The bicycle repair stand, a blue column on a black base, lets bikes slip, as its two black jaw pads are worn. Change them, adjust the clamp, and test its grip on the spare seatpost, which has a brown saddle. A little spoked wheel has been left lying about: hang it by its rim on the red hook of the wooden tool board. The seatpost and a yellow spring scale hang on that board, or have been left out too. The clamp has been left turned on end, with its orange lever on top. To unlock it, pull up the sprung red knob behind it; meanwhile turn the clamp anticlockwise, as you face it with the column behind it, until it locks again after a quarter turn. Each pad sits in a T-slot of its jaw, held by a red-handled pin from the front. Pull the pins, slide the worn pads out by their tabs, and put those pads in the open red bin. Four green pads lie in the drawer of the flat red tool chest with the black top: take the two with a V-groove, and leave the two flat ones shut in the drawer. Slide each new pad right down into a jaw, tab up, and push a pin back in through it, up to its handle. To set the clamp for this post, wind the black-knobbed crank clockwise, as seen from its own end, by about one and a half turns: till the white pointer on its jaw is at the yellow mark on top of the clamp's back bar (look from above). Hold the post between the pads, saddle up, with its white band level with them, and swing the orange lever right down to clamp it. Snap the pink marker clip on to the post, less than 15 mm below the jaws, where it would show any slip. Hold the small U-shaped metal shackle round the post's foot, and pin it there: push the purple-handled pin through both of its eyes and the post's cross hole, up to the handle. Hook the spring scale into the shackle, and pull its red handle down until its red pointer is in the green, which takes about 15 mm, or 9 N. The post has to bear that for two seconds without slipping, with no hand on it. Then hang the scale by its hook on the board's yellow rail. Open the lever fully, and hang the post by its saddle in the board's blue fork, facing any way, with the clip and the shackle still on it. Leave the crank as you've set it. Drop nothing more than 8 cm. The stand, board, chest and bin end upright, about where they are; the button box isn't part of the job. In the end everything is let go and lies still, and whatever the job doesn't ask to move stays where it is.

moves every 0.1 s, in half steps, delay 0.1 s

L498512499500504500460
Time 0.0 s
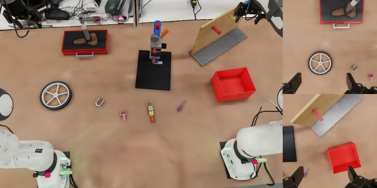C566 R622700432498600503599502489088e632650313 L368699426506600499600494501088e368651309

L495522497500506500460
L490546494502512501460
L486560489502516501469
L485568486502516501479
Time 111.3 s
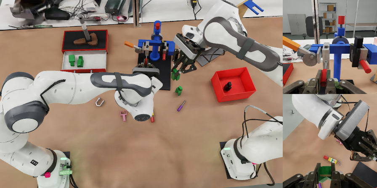C566 R534713374451581468446501584025e634649297 L503739407507526596600500493013e400660317

R478444536501516498490
R476448539501518498490
R473458545500518500490
R469466547500518500490
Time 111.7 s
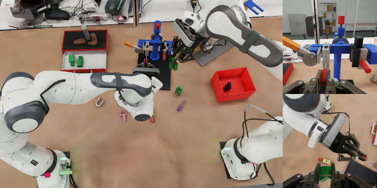C566 R530701381448582475457501591025e632649299 L503739407507526596600500493013e400660317

R466478552500520500490
R466482552502520501490
R466490549502518501490
R470496550502518501490
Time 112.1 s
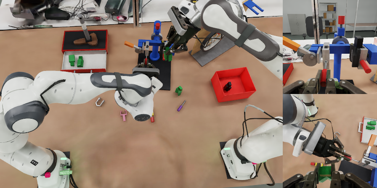C566 R524696391445582483471500596025e628649304 L503739407507526596600500493013e400660317

R468506553501518503490
R466510552501518503490
R466518549500516504490
R466524549500516504490
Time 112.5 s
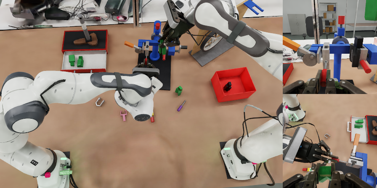C566 R518697402442581491484500599025e625650309 L503739407507526596600500493013e400660317

R467532550500516504490
R467532550500516504490
R468530546499516506490
R472526539501514505490
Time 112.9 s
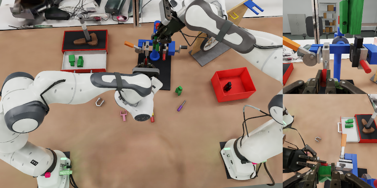C566 R511704412438579497496500600025e620651315 L503739407507526596600500493013e400660317

R478520529502510504490
R487510513
R489508514499504502490
R490508517499506502490
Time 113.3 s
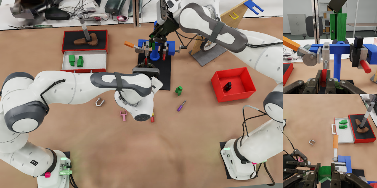C566 R508708417437578502502500600025e618652318 L503739407507526596600500493013e400660317

R486512520499506502490
R489510514
R488506512501504503490
R490506513
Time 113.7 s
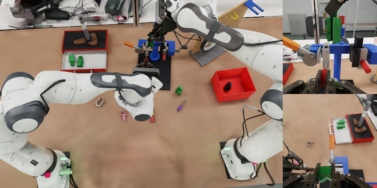C566 R506710420436577503506500600025e617653320 L503739407507526596600500493013e400660317

R491508511501504503490
R489508510
R493504508
R493502503
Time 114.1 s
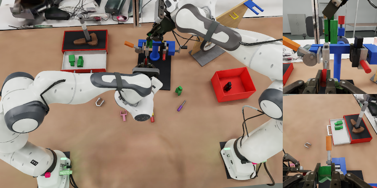C566 R505711422436576505508501600025e616653321 L503739407507526596600500493013e400660317

R497498501
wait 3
R499510502
R502522501503502499490
R501522503
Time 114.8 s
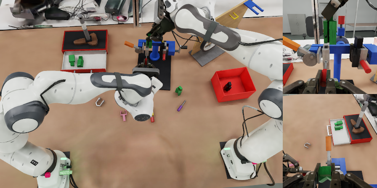C566 R505712422436576505508500600025e616654321 L503739407507526596600500493013e400660317

R498512499
R498504499
R500506500
R499506502
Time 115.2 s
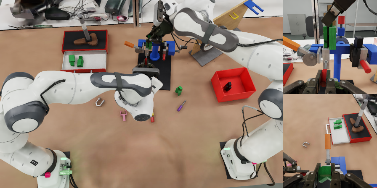C566 R505715422436576506509499600025e615654321 L503739407507526596600500493013e400660317

R496502502
R495500501500504500490
R493500500500506500490
R493500500
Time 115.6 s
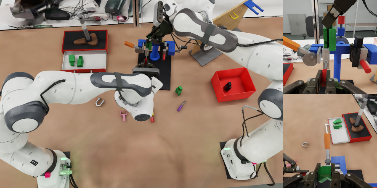C566 R505716422436576507510500599025e615654321 L503739407507526596600500493013e400660317

R491500499500504500490
R496502500
R496506500
R498506499500494500490
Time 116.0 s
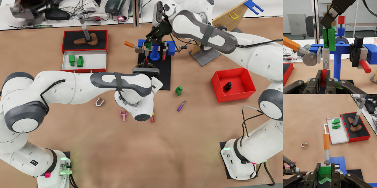C566 R504716423436576508512499599025e615654321 L503739407507526596600500493013e400660317

R500508500500486500490
R502508501499486502490
R502504501499490502490
R502504501500500500490
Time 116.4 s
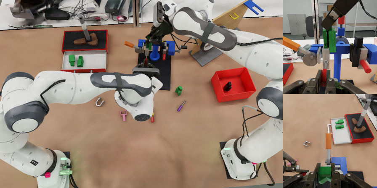C566 R504717422435576504505500600025e615654322 L503739407507526596600500493013e400660317

R499506502501510498490
R500506500501508498490
hold
hold
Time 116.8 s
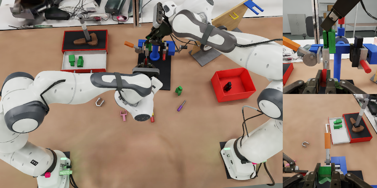C566 R504717422436576506508499600025e615654321 L503739407507526596600500493013e400660317

hold
R500508500
R499514502
R499526502
R497538501
R497544501
